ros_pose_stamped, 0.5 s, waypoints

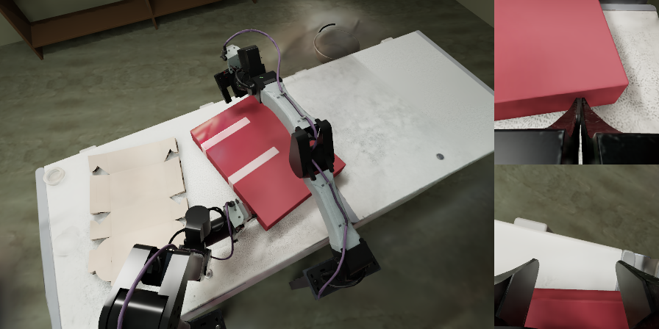R 680 -154 85, 78 24 -57, 29 -96 -1, 87. L 225 -49 44, 12 -97 -22, -99 -12 0, 0. Camera 31 49 793, 43 -17 -89, -37 -93 0
right_pose: {position: {x: 0.6803, y: -0.1543, z: 0.0855}, orientation: {x: -0.878, y: -0.129, z: -0.456, w: 0.070}}
right_gripper: {position: 0.0870}
left_pose: {position: {x: 0.2251, y: -0.0487, z: 0.0436}, orientation: {x: 0.583, y: -0.518, z: 0.468, w: 0.415}}
left_gripper: {position: 0.0000}

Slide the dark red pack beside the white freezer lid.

right_pose: {position: {x: 0.6840, y: -0.1558, z: 0.0695}, orientation: {x: -0.880, y: -0.128, z: -0.452, w: 0.067}}
left_pose: {position: {x: 0.3068, y: -0.0060, z: 0.0436}, orientation: {x: 0.571, y: -0.538, z: 0.476, w: 0.397}}
